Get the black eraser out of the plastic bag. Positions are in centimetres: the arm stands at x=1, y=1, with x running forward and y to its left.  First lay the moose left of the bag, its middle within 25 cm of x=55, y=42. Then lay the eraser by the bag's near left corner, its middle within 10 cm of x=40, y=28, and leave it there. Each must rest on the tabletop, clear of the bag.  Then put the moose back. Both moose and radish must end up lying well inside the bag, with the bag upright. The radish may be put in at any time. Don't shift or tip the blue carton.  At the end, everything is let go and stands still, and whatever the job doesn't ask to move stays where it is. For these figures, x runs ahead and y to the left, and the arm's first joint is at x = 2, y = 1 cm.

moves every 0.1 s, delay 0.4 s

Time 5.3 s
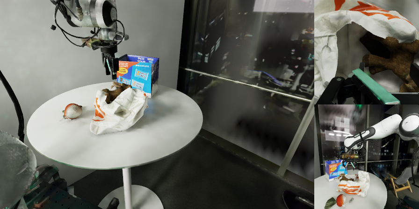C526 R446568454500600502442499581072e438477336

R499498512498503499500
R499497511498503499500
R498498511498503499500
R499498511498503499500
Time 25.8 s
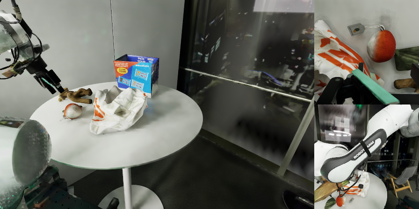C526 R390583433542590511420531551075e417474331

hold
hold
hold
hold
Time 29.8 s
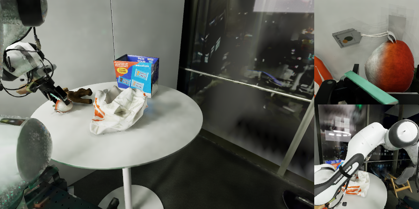C526 R383609451542590514417531547088e410492353

R501498499
R501498499
R501498499
R501498499
hold
R501498499500500500460
R501499499500500500460
R500499499500500500460
R500500499499500500460
R500501499499500500460
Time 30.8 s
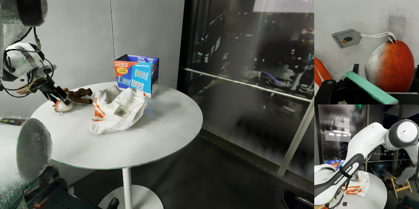C526 R383609451542590514417531547087e411492353

R500501499499500500460
R500501499499500500460
hold
hold
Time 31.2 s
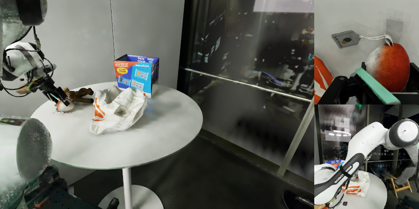C526 R383608451542590514417531547067e411492353

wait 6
R496497491
R492493483
R489486476
R486479471
R489463474
R494449480
R500433487
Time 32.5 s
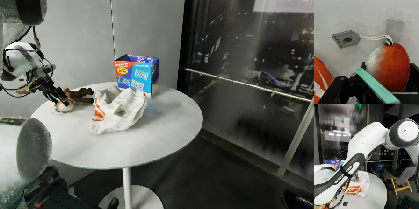C526 R382608450541590514417531547067e411491352

R505424492
R519428496501505500490
R531437501500509500490
R541457505500513500490
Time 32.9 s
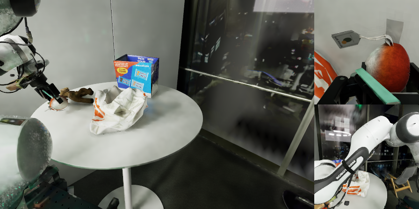C526 R379599444541590513417531547067e411487347

R546475509499516500490
R546487511499517501490
R544494512500517501490
R543496513500517501490
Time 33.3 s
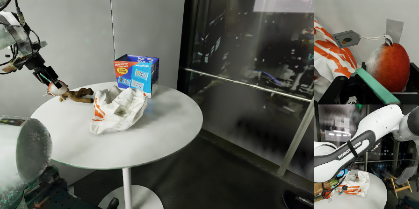C526 R386577443543590511421531553067e414480339

R542497513501518500490
R528498511501515500490
R527499513501515500490
R529500513501516500490
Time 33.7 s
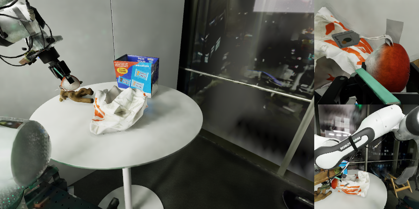C526 R400575445544590504429532563067e417479338

R536500515501518500490
R529500514501514500490
R530501515501515501490
R532501516501516500490
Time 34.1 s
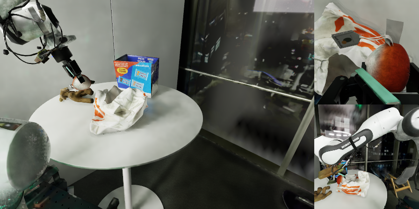C526 R413574447544590497440532573066e420479340

R537500516500518500490
R528500515500515500490
R530500516501515500490
R532500517501516500490
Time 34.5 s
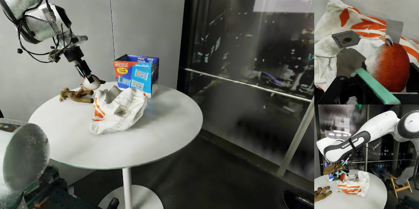C526 R425574449543590492450531581066e423481343

R537500517501518500490
R529500516501515500490
R530507515501516500490
R530513513501518500490
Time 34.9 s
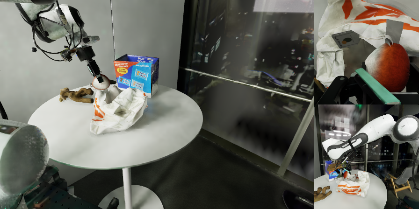C526 R435574450542590486460532586066e425483346

R527514511501517500490
R518525505501514499490
R508534499501512499490
R500539496501509499490
